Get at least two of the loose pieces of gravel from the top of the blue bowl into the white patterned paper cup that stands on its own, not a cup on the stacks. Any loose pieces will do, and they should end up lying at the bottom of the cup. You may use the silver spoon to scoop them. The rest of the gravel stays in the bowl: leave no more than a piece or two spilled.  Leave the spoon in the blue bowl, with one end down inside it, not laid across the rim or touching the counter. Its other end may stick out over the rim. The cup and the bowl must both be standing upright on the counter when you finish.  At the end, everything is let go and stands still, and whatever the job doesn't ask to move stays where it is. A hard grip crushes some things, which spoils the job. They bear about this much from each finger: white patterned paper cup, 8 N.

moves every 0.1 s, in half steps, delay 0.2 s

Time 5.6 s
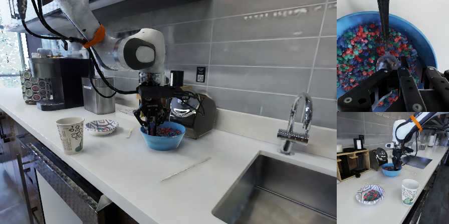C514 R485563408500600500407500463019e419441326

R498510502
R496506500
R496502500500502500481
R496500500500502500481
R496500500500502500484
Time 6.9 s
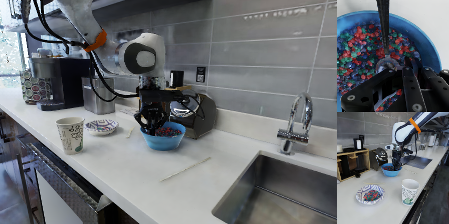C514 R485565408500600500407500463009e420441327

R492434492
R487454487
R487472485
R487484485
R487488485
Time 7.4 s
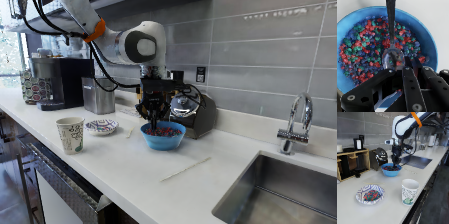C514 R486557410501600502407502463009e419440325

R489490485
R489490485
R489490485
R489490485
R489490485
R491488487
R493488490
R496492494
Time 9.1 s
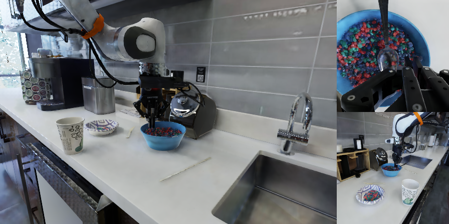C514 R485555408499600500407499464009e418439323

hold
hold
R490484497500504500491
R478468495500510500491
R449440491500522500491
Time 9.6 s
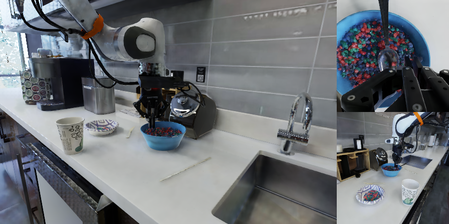C514 R485555408500600500407500464009e417439323

R425418488500532500491
R407424486502534500491
R399438482502534500491
R399458478502532500491
R425478480502524500491
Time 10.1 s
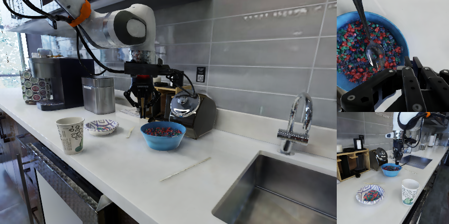C514 R475545408499600499402499479009e412436316

R427492480502522500491
R423498483500524500491
R411502483500526500491
R427502488502520498491
R423500489502520498491
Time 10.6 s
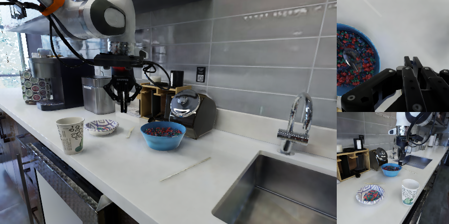C514 R460541404499600499400499496009e405434307

R421498487504522498491
R413498487504524500491
R429498492504520500491
R425498492506520500491
R419498493506524502491
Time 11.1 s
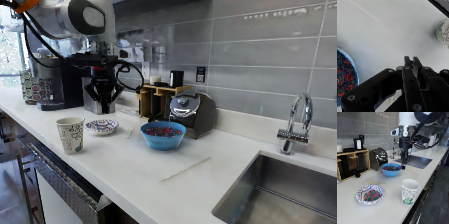C514 R445541402500600498400501510009e400433300

R407500492506526502491
R422498497506520504491
R424500499506520504491
R432502500506518506491
R434504500506518506491
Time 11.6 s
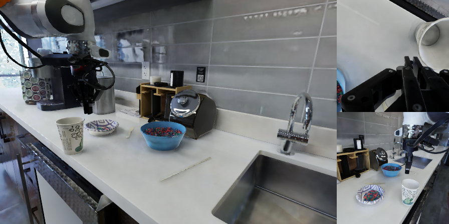C514 R431541399503600497403503523009e395433294

R438506502506516508491
R446504503506514506491
R460502506508510506491
R466504508508508506491
R471508510508504508491
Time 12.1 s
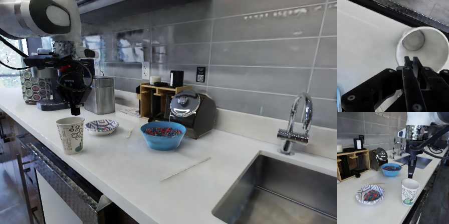C514 R422542397503600497405504532009e393433291

R471512512508504508491
R471514514508502508491
R471514516508502506491
R473512516508502506491
R477508517508502506491
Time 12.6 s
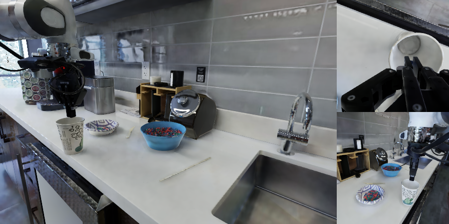C514 R419543396503600497406504534009e392433290

R481504517508502508491
R485502517508502508491
R485500517508502508491
R487500517508502506491
R487500519508502506491
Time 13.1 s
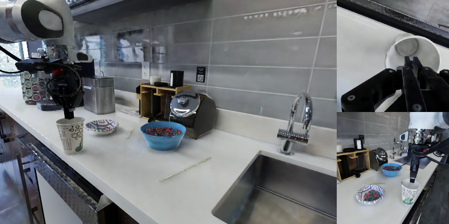C514 R418544396503600497406504534009e392433290

R487500519508502506491
R487500517508500506491
R487500517508500506491
R487500517508500506491
R487500517508500506491
R487500517506500506491
R489500513506500506491
R492500508504500506491
R494500506
R496500506
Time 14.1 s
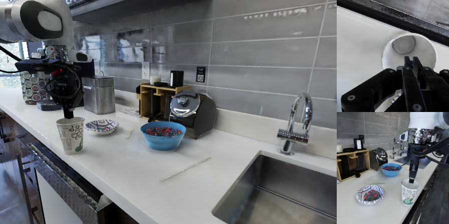C514 R417544397502600499406502535009e392433290

R496500506
R498500506
R498500506
R498500506
R498500504
R498500504
R498500504
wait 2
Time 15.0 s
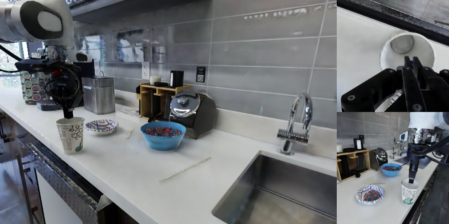C514 R416544398501600500407501536009e392433290

hold
hold
hold
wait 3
R500514500
R502526500
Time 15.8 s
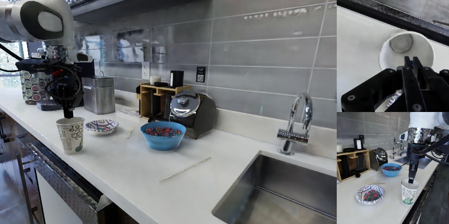C514 R416544398500600500406499535008e392433290

R502538500
R502542500
R502540502
R502536504
R502528504
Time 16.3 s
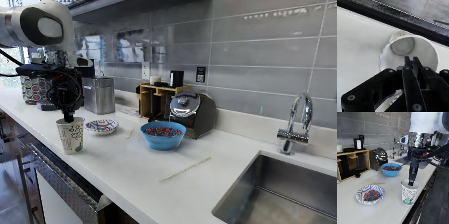C514 R416548397500600501406499535008e392433291

R500524506
R500524504
R500524504
R500524504
R500518504498500498514
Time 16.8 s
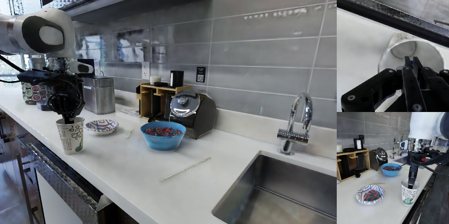C514 R416553397499600501406499535008e393433293

R500512506498500498507
R500508506498500498506
R500506506
R500506506
R500506506
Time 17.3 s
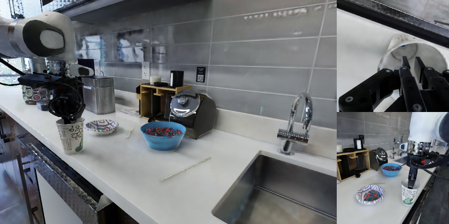C514 R416555397499600501406499535015e394433294

R500506504
R502504504
R502500504
R504498504
R504496504
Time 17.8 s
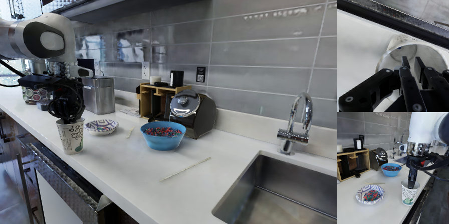C514 R416556397499600501406499534015e394433295

R504496504
R504496504
R504496504
R506496504
R506498502
R506500500
R504500500
R504500500
R504480500
R504460500
R512424499498502500506
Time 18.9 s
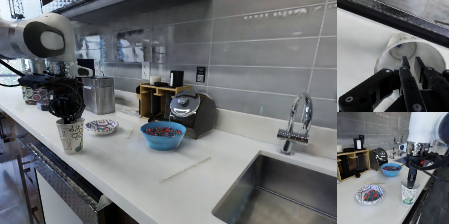C514 R416555398500600501406499534015e394433295

R520390495496502500506
R548402497496512500500
R572426502498520500500
R590458505496528500500
R570484500494522500500
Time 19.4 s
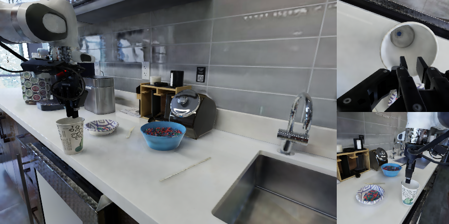C514 R419543401500600502407499537021e393433293

R570496504494522502500
R573500510494524502500
R587500517494528502500
R573500514494522502500
R575500518494522502500
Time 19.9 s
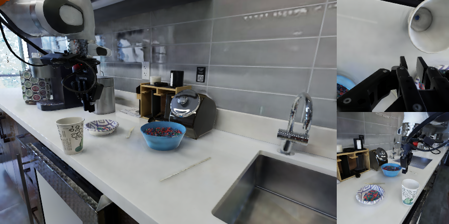C514 R434539403501600503414500551021e395433295

R579500519494524502500
R589500521494528502500
R573500516494522504500
R575500518494524504500
R579500517494524504500
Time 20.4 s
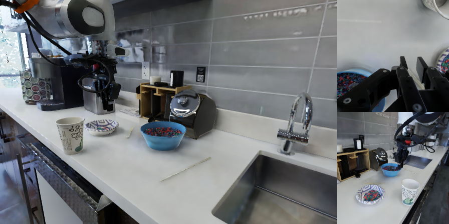C514 R448539407501600503422499563021e400433303

R587498519494528502500
R571498514494522502500
R573510514494524502500
R575518516494526504500
R583526517494530504500
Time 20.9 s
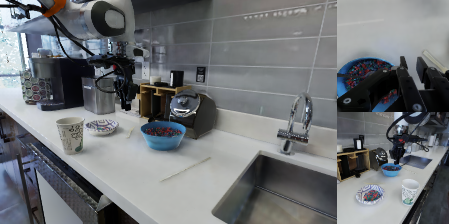C514 R463540411501600503433499574021e406434311

R569522514494522504500
R559534515494518502500
R545540511494516502500
R539542510496514502500
R535540510498512500500
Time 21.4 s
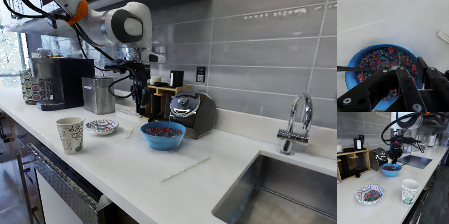C514 R475544414500600502444499583021e413437318

R533534508498510500500
R526522506498508500500
R522518505498506498500
R518514505
R516516503500504498500
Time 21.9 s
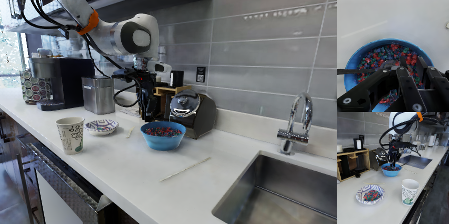C514 R479551415499600500449499586021e417439323

R516516501
R516518501500506500500
R516516501
R514512501
R510506501
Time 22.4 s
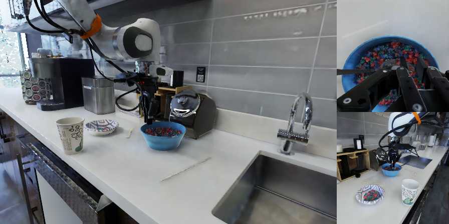C514 R481554416500600500451500587021e419440325

R508502500
R508500500
R506498500
R506498500
R506498500
R506500500
R506500498
R506500498
R504500500
hold
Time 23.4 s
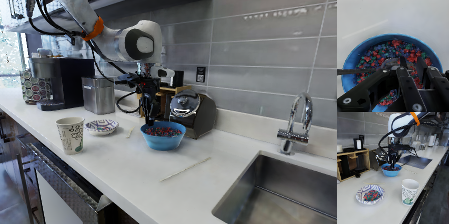C514 R482555416500600500452500588021e420441326

hold
R498514498
R494528496
R494540494
R492548494
R492542492
R492534492
R492524492
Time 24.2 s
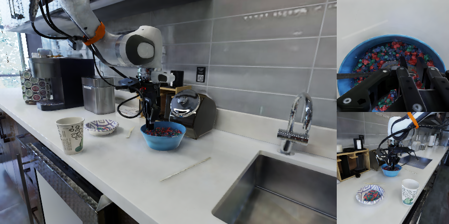C514 R482560416500600500452500588021e421442328

R492520492
R492512492
R492508492
R492504492500500498479
R492504492500500498479
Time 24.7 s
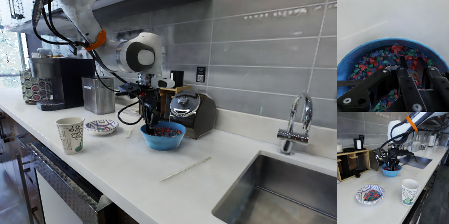C514 R482564416499600500452500588021e422443330

R491504490500500498482
R491504490500500498492
R491504490
R491504490
R491492490
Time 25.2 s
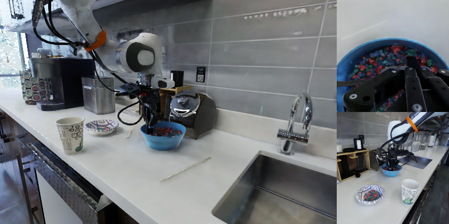C514 R482564417499600500453500588003e422443330

R491478490
R493458490
R495438490
R495434486
R493436484
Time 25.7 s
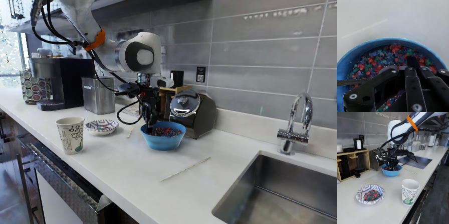C514 R482563417500600501453499588003e422443329

R493452484
R493468484
R493480486494500504497
R493488486494500504497
R493488488494500504497
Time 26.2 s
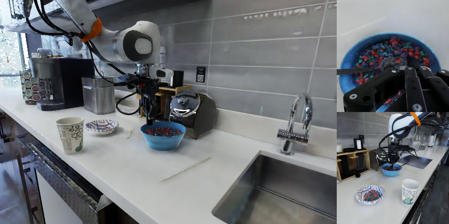C514 R482556417502600502453499588003e419441326

R495488490
R495488490
R495488490
R495488490
R495488490
R495486490
R498486494
R498488498
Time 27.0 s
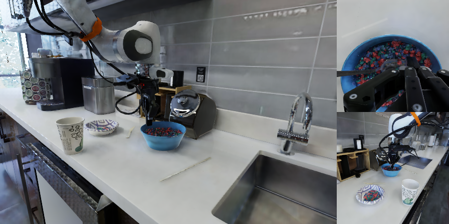C514 R482556416501600501453499588003e419441326

R498490498
R498492498
R498492498
R498492498
R498492498
R498494500
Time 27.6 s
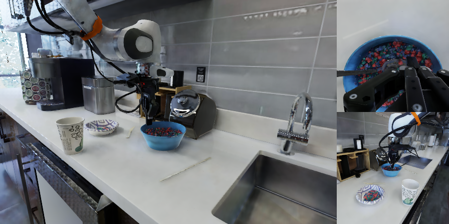C514 R482555415500600500453500588003e419441326

R498496500
hold
hold
hold
R488486497
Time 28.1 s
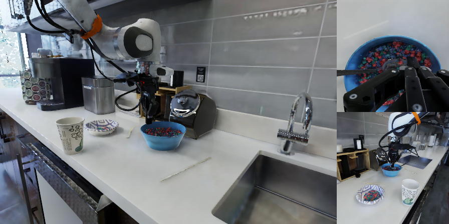C514 R481554415500600500453500588003e419440325

R478470495
R451446487
R429426480
R408432473
R398446466
R392464462
R420484467
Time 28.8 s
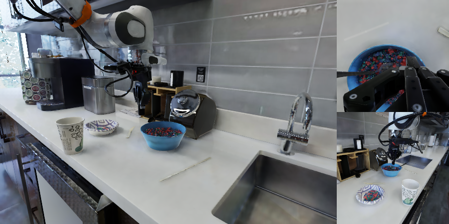C514 R471543414500600499452501588003e413437319

R422496467
R418504467
R406508466
R422506473
R418504473
